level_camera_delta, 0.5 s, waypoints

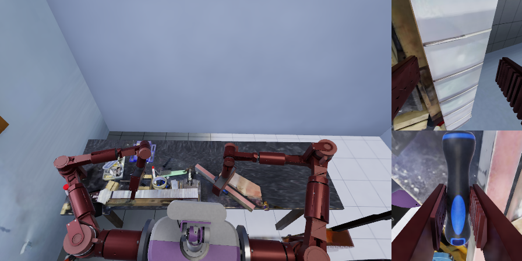R 174 1045 469, 1 100 0, 61 -1 79, 18. L -316 1026 433, -25 84 -49, 1 -50 -87, 64. Camera 1126, 2 75 66, 100 -2 0

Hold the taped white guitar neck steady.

R500484500500499500487 L498504498500499501499
